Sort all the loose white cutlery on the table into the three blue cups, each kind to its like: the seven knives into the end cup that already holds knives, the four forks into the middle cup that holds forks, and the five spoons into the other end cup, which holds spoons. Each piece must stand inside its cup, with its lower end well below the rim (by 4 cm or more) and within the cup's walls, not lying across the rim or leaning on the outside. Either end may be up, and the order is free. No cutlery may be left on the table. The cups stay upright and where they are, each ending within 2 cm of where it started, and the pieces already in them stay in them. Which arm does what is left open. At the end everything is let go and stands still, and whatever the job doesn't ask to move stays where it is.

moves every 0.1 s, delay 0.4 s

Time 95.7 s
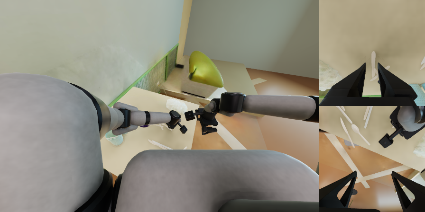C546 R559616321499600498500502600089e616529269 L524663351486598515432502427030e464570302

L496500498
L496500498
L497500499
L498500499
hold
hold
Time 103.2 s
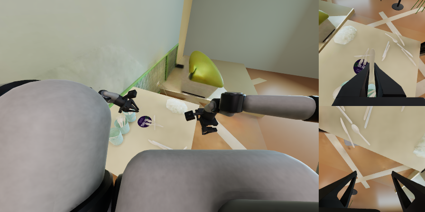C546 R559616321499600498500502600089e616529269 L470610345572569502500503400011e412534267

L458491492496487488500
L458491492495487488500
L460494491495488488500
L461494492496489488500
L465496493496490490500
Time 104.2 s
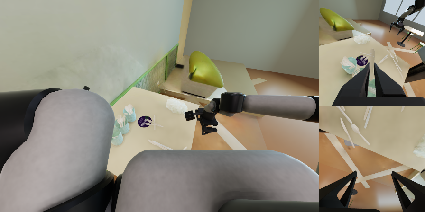C546 R559616321499600498500502600089e616529269 L431598340589535528536480409011e410528258

L494499499
L496499499
hold
hold
hold
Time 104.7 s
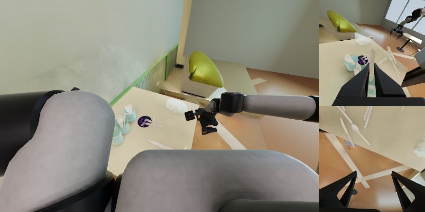C546 R559616321499600498500502600089e616529269 L422597339590529533541474412011e410529258

hold
hold
hold
hold
hold
L503515503499497495500
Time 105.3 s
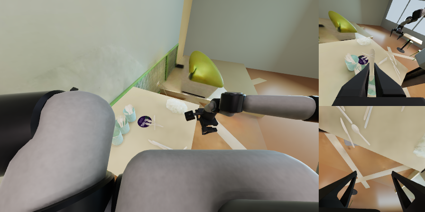C546 R559616321499600498500502600089e616529269 L421597339590528534541474413011e410529258

L506530505499494490500
L512553499498495490500
L516565493498497492500
L513558491499499496500
L511547491
L509538492
L507532495
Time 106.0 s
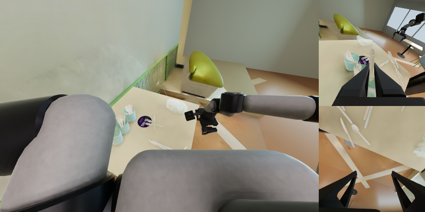C546 R559616321499600498500502600089e616529269 L422610339589520540545468416011e410539260

L508529495
L508528493
L506517495500501499514
L504506499500500500514
L502501501500500500509
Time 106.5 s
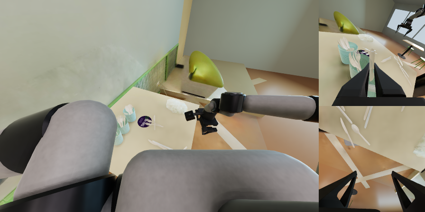C546 R559616321499600498500502600089e616529269 L425630335589518541545467417011e412556263

hold
hold
hold
hold
hold
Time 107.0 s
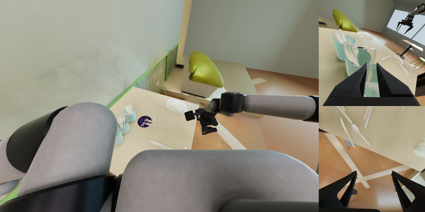C546 R559616321499600498500502600089e616529269 L427636333590517541544465417024e414562263

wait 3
L498487500501501502500
L496474499501502503500
L498466497502504507500
L502466495502505511500
L519479491503508514500
L530491490503510515500
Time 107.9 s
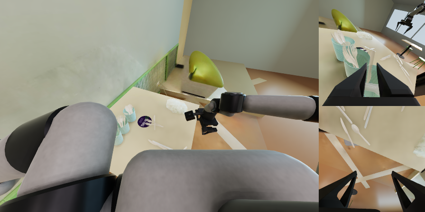C546 R559616321499600498500502600089e616529269 L428634333590518539543466416025e413559262

L546503488503513518500
L556510487504515521500
L559510488505515522500
L558510489505515523500
L559511488504516523500
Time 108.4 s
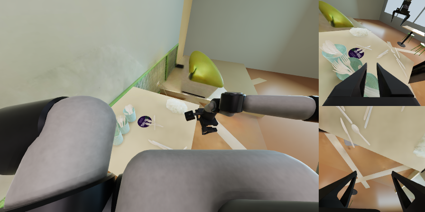C546 R559616321499600498500502600089e616529269 L438625329589537527537479409025e410541260

L560512489505516522500
L564513488505516521500
L564515487504516522500
L565516487505517522500
L567516488505517521500
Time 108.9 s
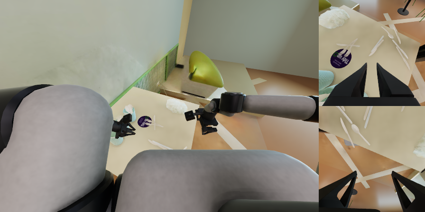C546 R559616321499600498500502600089e616529269 L468633321571570508514496401025e411534262

L568518486504517520500
L568519486503518520500
L561520485502516518500
L553521488503515517500e566534542
L538527491502512514500
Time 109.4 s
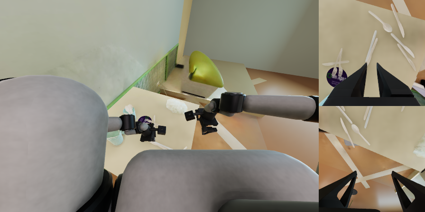C546 R559616321499600498500502600089e616529269 L498643314535594499486505401025e420547276

L529532492501509511500
L513529495500505507500
L506524491498502503500
L502512494
L500505495
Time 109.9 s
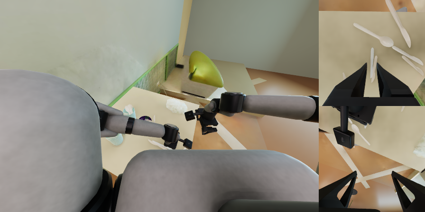C546 R559616321499600498500502600089e616529269 L522655310505600501461503408025e447564296

L501502496
L500502496
L500501496
L500501496
L499502496
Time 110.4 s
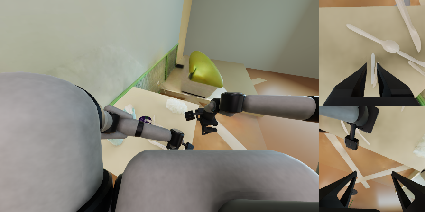C546 R559616321499600498500502600089e616529269 L524662309500600501459501409025e454569298

L499501497
L500501498
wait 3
L501510500
L501520500
L500519500
L502512501501499499500
L503506503
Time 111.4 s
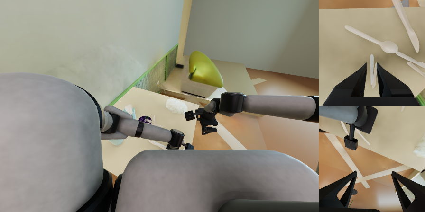C546 R559616321499600498500502600089e616529269 L524663308500600500459500409025e454570297

L502505503
L502502505502499499484
L502501505502499499484
L500501503501499500492
L500501502
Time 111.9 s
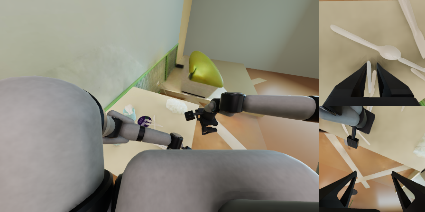C546 R559616321499600498500502600089e616529269 L524670306499600498459498409025e456574296

L500501502
hold
hold
hold
hold
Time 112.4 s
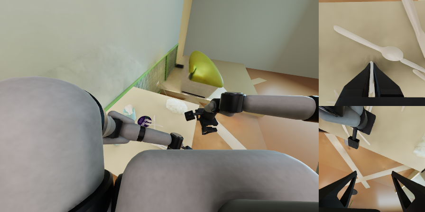C546 R559616321499600498500502600089e616529269 L525670307500600500459500409007e456574296

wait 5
L499499502
L499497501
L500492501500500500518
L500487502500500500518
L498485502500500500510
L495486502
L495488501
L496488500
L496493500
L496497500
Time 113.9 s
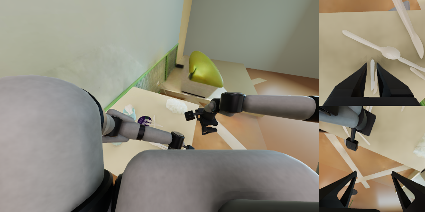C546 R559616321499600498500502600089e616529269 L526666308502600501458501409024e455572296

L496499499
L496499499
L496500499
L496500499
L497500500
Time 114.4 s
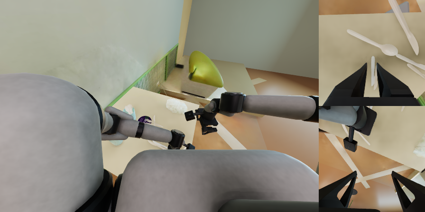C546 R559616321499600498500502600089e616529269 L526662308502600501459501409024e455570297

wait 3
L500502500
L499504499
L500505499
L499506501
L500506502
L502506501
L502506500
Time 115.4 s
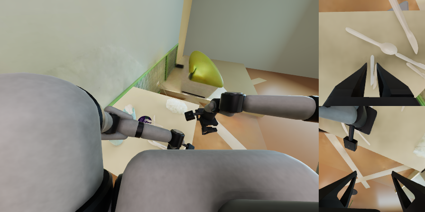C546 R559616321499600498500502600089e616529269 L525662308501600500459500409024e454570297

L502506501
L502505501
L503505502
L504505503
L504505503
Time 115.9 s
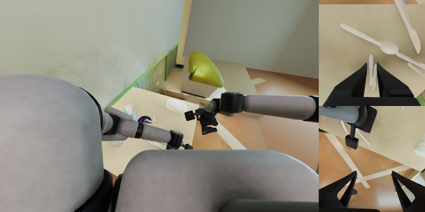C546 R559616321499600498500502600089e616529269 L523665308499600499460499408024e454571297

L505505504502502499500
L505505504502502499500
L504505503
L504505501
L505505502
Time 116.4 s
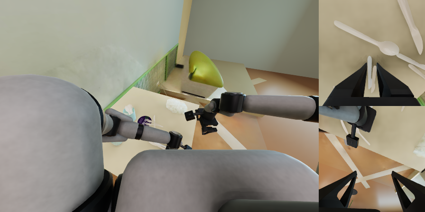C546 R559616321499600498500502600089e616529269 L522668307499600498460498409024e454572296

L505505503
L505505502
L505504503
L506504503
L500500500500500500500
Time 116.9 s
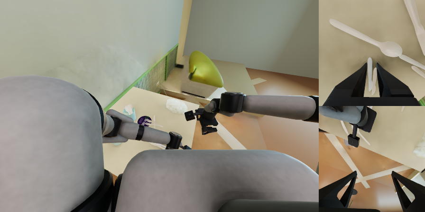C546 R559616321499600498500502600089e616529269 L522670307498600498459498409024e455573296

hold
hold
L502501501
L502501501501500500485
L502500501501500499485
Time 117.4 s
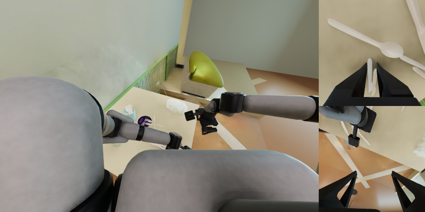C546 R559616321499600498500502600089e616529269 L522671307498600498459498409024e455573296

L502500501501501499492
hold
hold
hold
hold
hold
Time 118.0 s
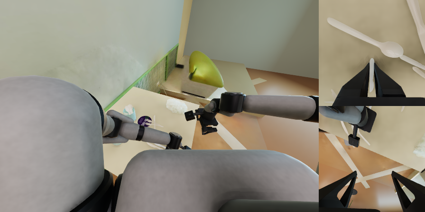C546 R559616321499600498500502600089e616529269 L522671307498600498459498409011e455573296

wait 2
L500495501499500498500
L500489501498500497500
L499482501497499494500
L499476504496498492500
L496471506496497490500
L494468506496497489500
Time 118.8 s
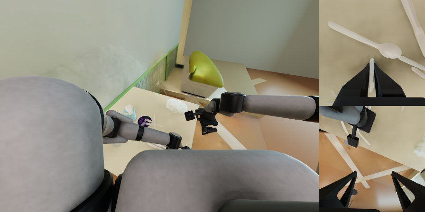C546 R559616321499600498500502600089e616529269 L523670307500600498458498409011e455573296

L490468507497495490500
L487469508498493491500
L484470508498492492500
L481470509499492492500
L477471511499491492500
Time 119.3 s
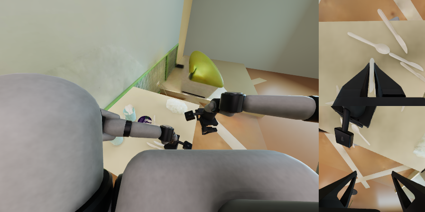C546 R559616321499600498500502600089e616529269 L524657306518598490459498409011e442566293

L474472511499491492500
L472473512499491492500
L472472511499490491500
L473472511499490491500
L473473510499491492500
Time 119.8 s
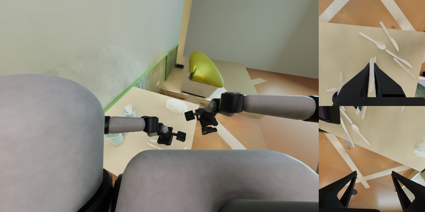C546 R559616321499600498500502600089e616529269 L517641309536593490471501404011e428556285

L473473510499491492500
L473474510499491491500
L472475511499491491500
L471476511499491492500e496467479
L470477511499491492500e498469481
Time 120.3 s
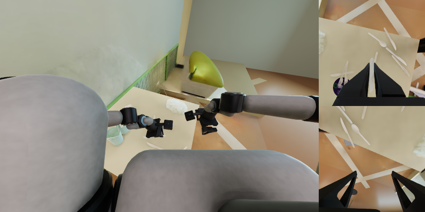C546 R559616321499600498500502600089e616529269 L506628313551586495484503401011e417543274

L467477515499491493500
L467477516499491492500
L468479512499492492500
L466482511499492492500
L466482512498491491500
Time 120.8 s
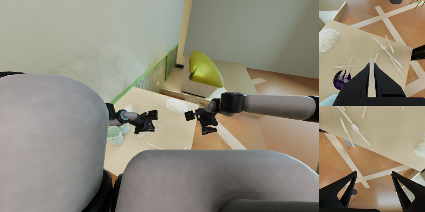C546 R559616321499600498500502600089e616529269 L493615317567574501500501400011e412528262

L465483513498491491500
L466485511498492491500
L465486511498492491500
L465487511498492491500
L465488511498492491500
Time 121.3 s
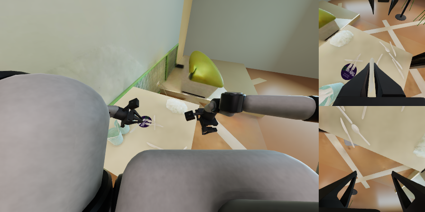C546 R559616321499600498500502600089e616529269 L478605324577562511515499401011e412519254

L465488512499492491500
L465489512499492490500
L465490512499492490500
L468492510498493491500
L471492510499494492500
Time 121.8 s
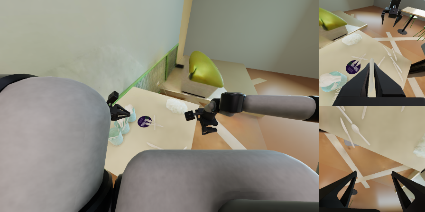C546 R559616321499600498500502600089e616529269 L463599329584550520528493404011e412517252

L475492510500495493500
L479493509499496493500
L484494507499497494500
L487495507500498496500
L491496505
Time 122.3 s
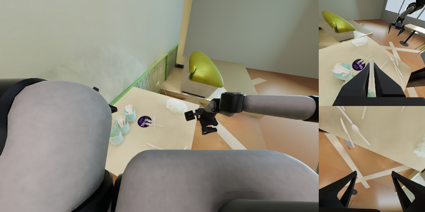C546 R559616321499600498500502600089e616529269 L444595335587536533540485410011e412519253

L493495505501500498500
L497496503
L500496502
L501497502
L501497502
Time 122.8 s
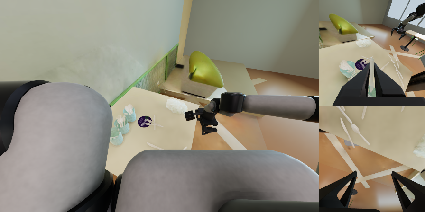C546 R559616321499600498500502600089e616529269 L437594338588531537544481412011e411521254

L501496502
L501496502
L501497502
hold
hold
hold
